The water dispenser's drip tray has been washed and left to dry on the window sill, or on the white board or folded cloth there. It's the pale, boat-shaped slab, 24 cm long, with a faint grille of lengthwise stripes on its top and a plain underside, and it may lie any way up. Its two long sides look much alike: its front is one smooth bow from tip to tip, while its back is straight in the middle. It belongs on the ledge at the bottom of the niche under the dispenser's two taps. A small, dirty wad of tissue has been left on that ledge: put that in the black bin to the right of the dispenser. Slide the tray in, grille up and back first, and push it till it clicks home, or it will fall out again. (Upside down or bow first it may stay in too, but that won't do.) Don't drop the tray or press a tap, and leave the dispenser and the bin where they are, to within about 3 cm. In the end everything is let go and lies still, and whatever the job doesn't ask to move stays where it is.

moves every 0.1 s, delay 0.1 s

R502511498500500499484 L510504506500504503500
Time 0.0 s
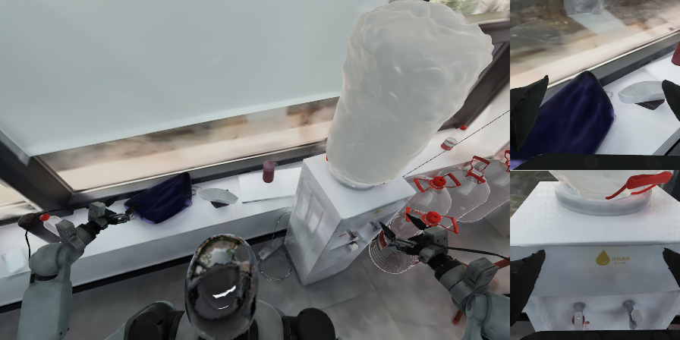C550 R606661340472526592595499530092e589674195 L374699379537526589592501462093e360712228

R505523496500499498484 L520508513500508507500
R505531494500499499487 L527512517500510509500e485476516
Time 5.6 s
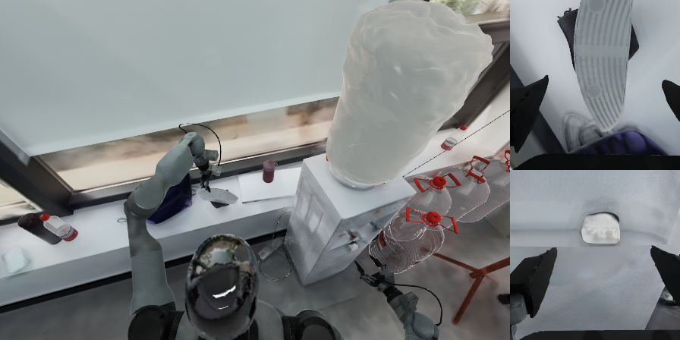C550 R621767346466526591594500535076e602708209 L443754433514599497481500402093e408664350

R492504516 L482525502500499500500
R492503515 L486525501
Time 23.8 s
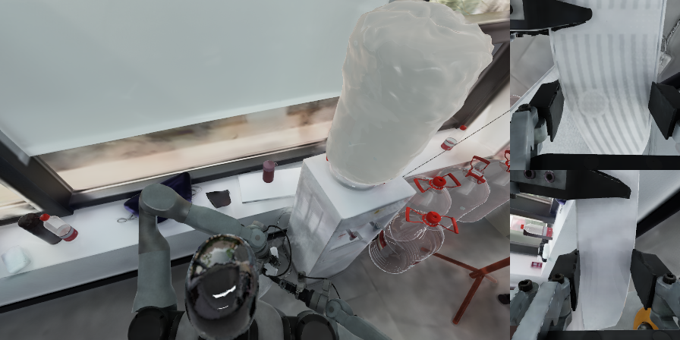C550 R516772325416525549535593513036e619695231 L521772337528596500418524552061e419660351

R500500500500500500465
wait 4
L500500500500500500532
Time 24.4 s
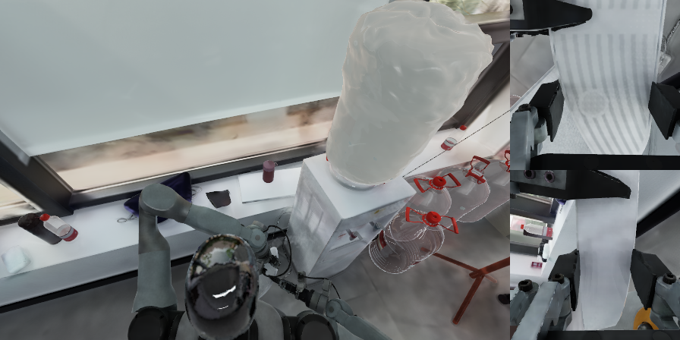C550 R516772325416525549535593513036e619695231 L521772337528596500418524552061e419660351

L500500500500500500532
L500500500500500500529
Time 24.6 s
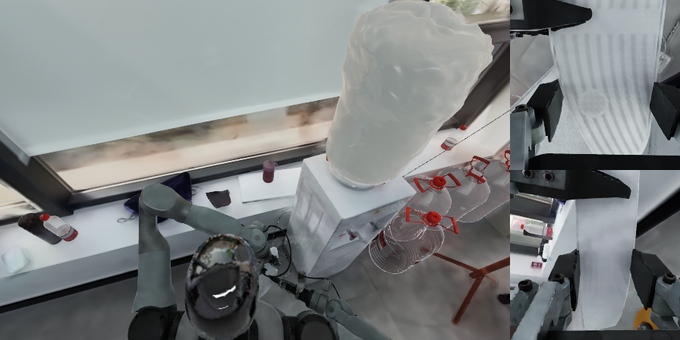C550 R516772325416525549535593513036e619695231 L521772337528596500418524552071e419660351

L500500500500500500513
hold
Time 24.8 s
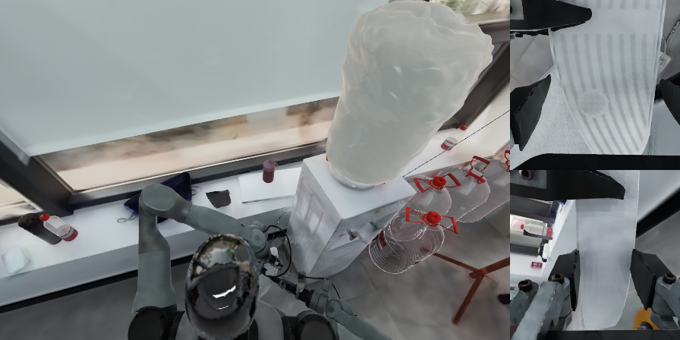C550 R516772325416525549535593513036e619695231 L521772337528596500418524552091e419660351

hold
hold
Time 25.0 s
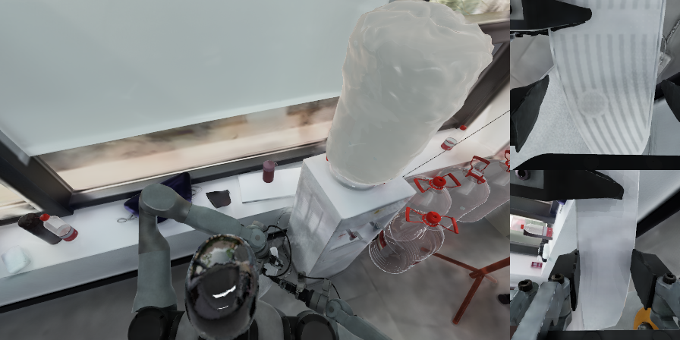C550 R516772325416525549535593513036e619695231 L521772337528596500418524552092e419660351

hold
L497488500
L494477500
L493469501
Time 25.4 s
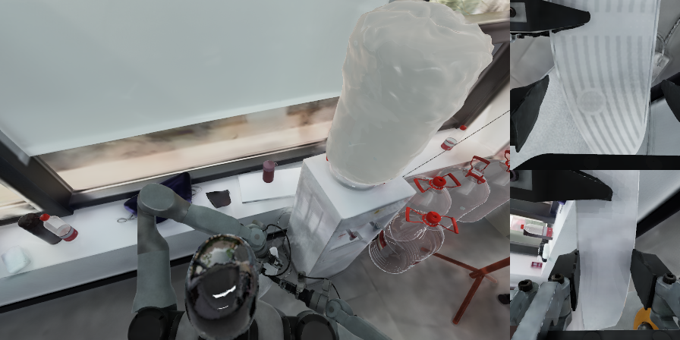C550 R516772325416525549535593513036e619695231 L519769337528596500418524551092e418659350

L492469499e481490492
R510499493500507499490 L492468500e481492491
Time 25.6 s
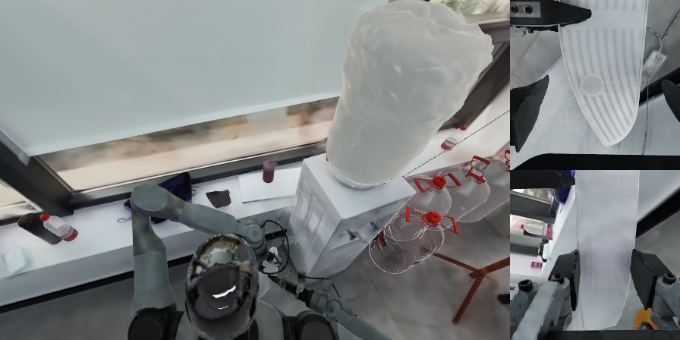C550 R516772325416525549535593513036e619694230 L518763337528596500418524551092e414655348

R520498486500514499490 L493468499
R525498480500518500490 L492468500
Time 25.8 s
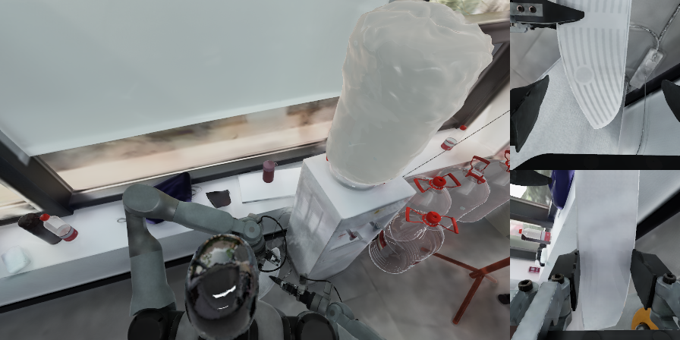C550 R519772323420525555537592511036e616693224 L516757337528596500418524551092e410654347

R527496480501519499490 L492468500
R529497480500520499490 L492468500
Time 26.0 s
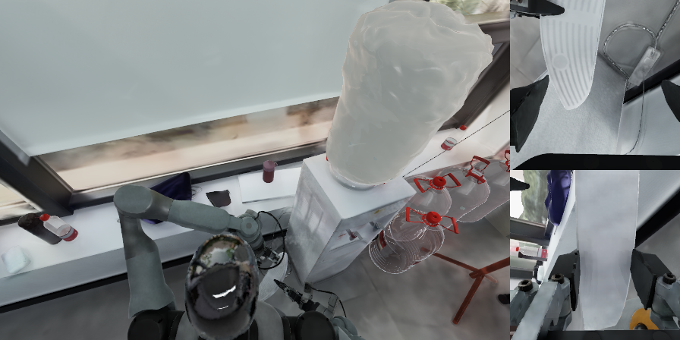C550 R525772319428525565539592507036e609689213 L514751337528596500418524551092e407650344

R529496482501520500490 L492468500
R530497482501519500490 L496481500
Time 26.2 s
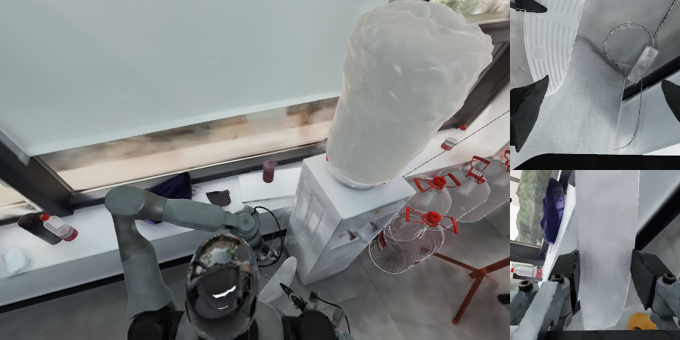C550 R532770315442524577540592501036e599683202 L512743336528596500418524551092e404647341

R531499482500518500490 L500494500
R533500484500518501490e459486472
